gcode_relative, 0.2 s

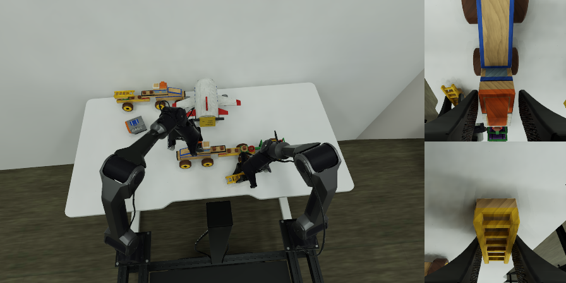R 237 -109 23, -10 49 -86, -98 -19 0, 31. L 343 41 133, 1 -34 -94, 100 2 0, 43. Camera -145 19 1007, 50 -3 -87, -7 -100 -1

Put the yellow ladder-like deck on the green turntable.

T1 G91 G1 X0.0 Y-0.4 Z25.5 A0.7 B0.3 C-0.7 S0.0
T2 G91 G1 X0.0 Y0.0 Z0.0 A0.0 B0.0 C0.0 S43.5
